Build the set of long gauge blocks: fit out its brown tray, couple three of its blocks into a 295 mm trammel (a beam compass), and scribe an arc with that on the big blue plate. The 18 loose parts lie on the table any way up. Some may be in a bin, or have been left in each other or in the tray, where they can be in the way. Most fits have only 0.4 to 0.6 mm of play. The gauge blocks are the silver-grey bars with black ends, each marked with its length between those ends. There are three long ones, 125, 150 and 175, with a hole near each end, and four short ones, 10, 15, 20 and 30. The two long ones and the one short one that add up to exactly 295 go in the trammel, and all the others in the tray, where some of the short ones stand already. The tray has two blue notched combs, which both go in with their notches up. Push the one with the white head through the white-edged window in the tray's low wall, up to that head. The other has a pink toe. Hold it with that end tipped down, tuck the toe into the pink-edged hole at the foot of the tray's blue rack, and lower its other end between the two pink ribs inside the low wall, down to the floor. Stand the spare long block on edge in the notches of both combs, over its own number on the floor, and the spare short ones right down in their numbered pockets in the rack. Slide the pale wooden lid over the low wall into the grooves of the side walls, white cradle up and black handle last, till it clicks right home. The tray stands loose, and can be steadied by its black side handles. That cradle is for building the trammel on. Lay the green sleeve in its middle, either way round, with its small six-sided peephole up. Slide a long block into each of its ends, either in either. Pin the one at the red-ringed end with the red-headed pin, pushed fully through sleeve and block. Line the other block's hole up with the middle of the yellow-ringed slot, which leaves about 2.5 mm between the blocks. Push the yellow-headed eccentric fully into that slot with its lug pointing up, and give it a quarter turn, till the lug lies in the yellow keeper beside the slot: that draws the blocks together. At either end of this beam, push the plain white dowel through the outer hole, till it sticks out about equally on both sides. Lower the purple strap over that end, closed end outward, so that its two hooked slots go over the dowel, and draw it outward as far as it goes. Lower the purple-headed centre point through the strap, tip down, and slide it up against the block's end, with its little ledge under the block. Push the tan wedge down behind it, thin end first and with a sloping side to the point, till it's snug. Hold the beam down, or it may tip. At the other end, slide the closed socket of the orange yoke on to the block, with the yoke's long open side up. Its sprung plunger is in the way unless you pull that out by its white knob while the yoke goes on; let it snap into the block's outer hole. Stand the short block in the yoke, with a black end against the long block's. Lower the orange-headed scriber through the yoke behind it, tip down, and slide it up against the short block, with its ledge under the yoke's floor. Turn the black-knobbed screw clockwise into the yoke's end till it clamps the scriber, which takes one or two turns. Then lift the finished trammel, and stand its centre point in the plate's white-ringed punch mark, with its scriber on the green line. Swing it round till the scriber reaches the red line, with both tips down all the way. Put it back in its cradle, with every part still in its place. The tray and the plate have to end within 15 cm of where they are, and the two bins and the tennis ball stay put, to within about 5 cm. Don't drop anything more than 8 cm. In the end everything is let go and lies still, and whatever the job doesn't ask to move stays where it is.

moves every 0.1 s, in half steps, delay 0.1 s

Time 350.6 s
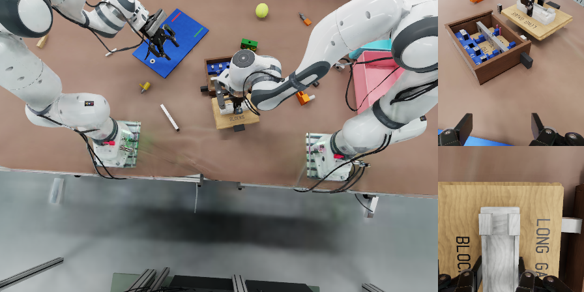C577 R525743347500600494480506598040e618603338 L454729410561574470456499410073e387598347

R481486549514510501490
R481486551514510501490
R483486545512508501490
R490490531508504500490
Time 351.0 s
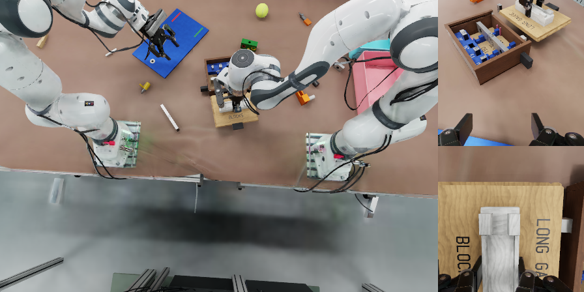C577 R524742351500600497483503598040e618604338 L454729410561574470456499410073e387598347

R497492514
R502496504
R506500500
R508500500
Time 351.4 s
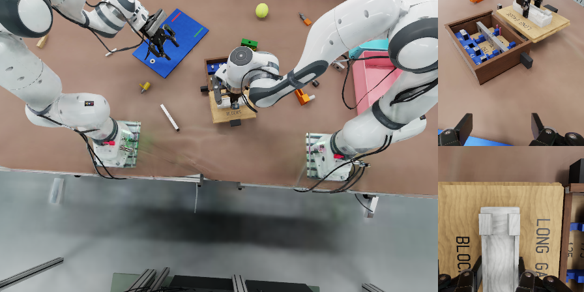C577 R522741354499600500484500599040e617604338 L454729410561574470456499410073e387598347

R506500500
R504498500
hold
hold
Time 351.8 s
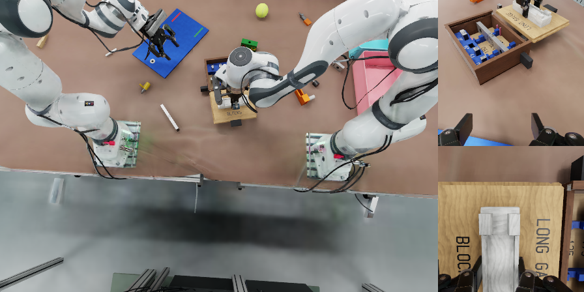C577 R523742354500600500484500599040e617604338 L454729410561574470456499410073e387598347

hold
R502498502
R504498504
R504500506
R506500508
R505500510
R505500514
R505500516
R503500516
R503500518
R501500518
R501500518
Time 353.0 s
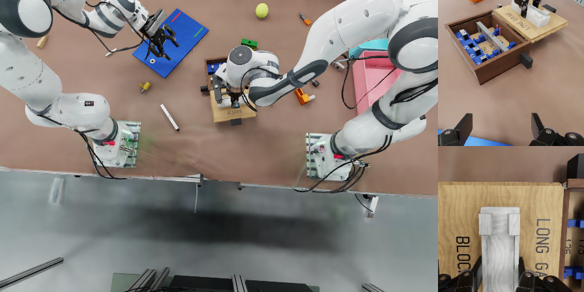C577 R523741355500600500485500599040e617604338 L454729410561574470456499410073e387598347

R501502518
R501502516
R501504518
R499504522
R499504524
R499504524
R499504524
R499504524
R499504524
R499504524
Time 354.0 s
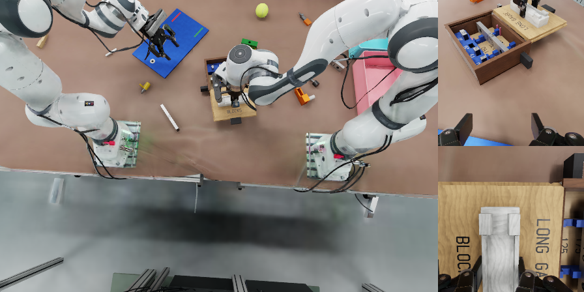C577 R523741356500600500485500599040e617604338 L454729410561574470456499410073e387598347

R501502522
R499502522
R499500522
R499500522
R499500522
R499500522
R499500522
R499500522
R499500522
R499500522
R501502516500498504490
R503502510
R504502506
R506502500500498506490
R506502498498498506490
R508502496498498506490
R508502496498498506490
R508502496498496506490
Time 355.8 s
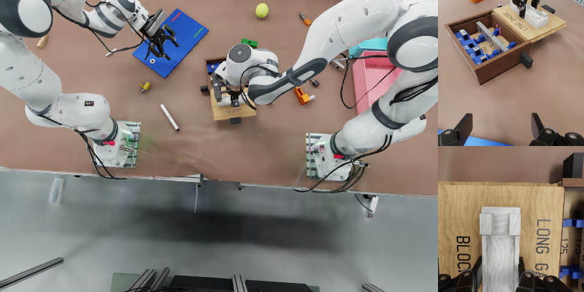C577 R523741356501600500485500599040e617604339 L454729410560574470456499410073e387598347

R508502496500496506490
R508502496500496506490
R508502500
R506500498
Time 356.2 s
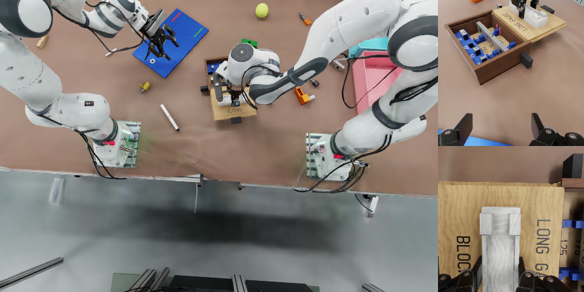C577 R523742357498600499484500599040e618604339 L454729410560574470456499410073e387598347

R506500500
R504500502
R504500502
R502500500
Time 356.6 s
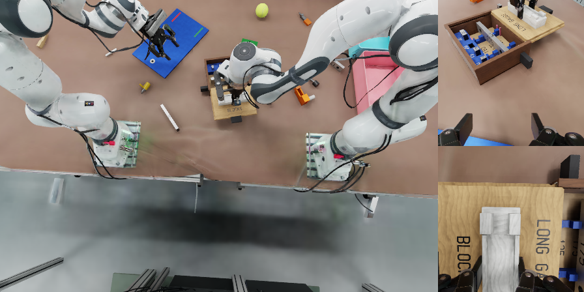C577 R523742358497600499483500599040e618604339 L454729410560574470456499410073e387598347

R502500502
R502500504
R500500508
R501500510
R501500510
R500500508
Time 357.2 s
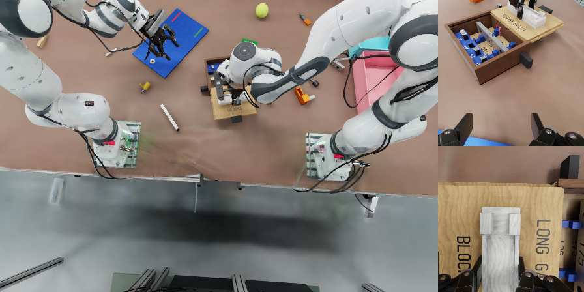C577 R523742358497600499482500598040e619604339 L454729410560574470456499410073e387598347

R500500508
R500500508
R500500508
R500500506
R500500504
hold
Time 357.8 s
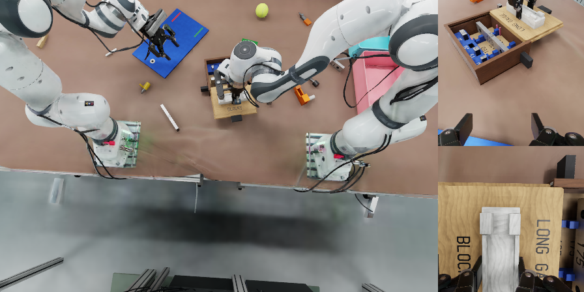C577 R523742359497600500483500598040e619604339 L454729410560574470456499410073e387598347

hold
hold
hold
hold
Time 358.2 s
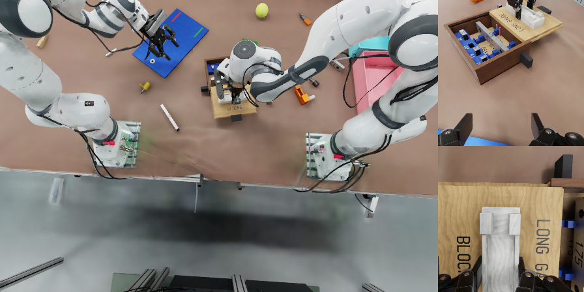C577 R523742360497600500483500599040e618604339 L454729410560574470456499410073e387598347

hold
hold
hold
hold
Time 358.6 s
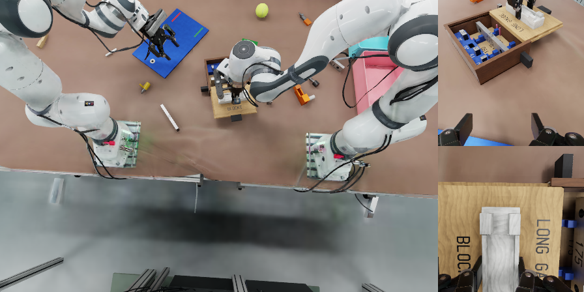C577 R523742360498600500484500599040e618604339 L454729410560574470456499410073e387598347

R500500502
R498500508
R499500514
R497500520
R497498524500498502490
R498498530
R498498526
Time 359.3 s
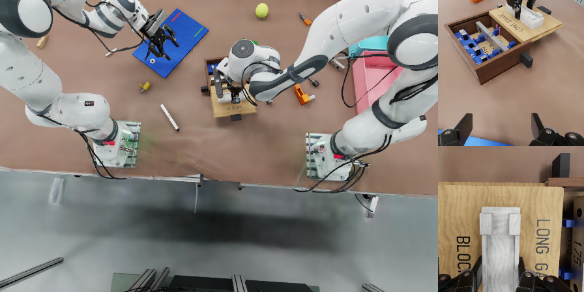C577 R523742361498600500485500599040e618605340 L454729410560574470456499410073e387598347

R499500524
R499500520
R499500518500494504490
R499500516500494504490
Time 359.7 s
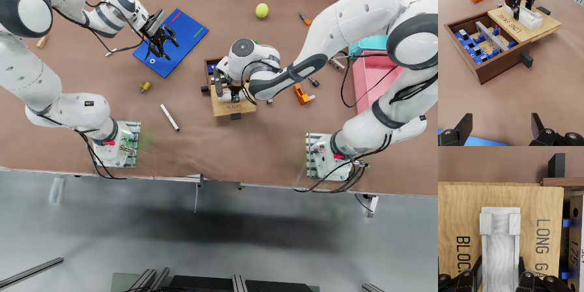C577 R523742362498600500485500599040e618605340 L454729410560574470456499410073e387598347

R499500516500494504490
R499500516500494504490
R499498514
R498498508
R496498502
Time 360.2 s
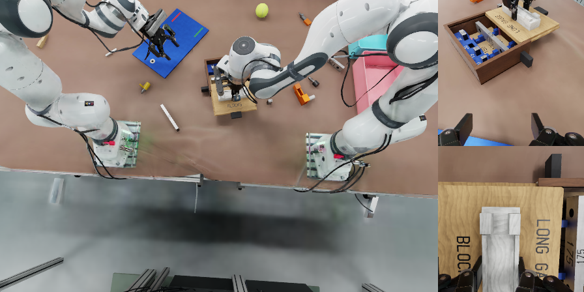C577 R523742364497600500483500599040e618605341 L454729410560574470456499410073e387598347

R496498498
R498498494
R498498494
R498498494
R498498494
R498498494
R498498494
R498498494
R498498494500502500514
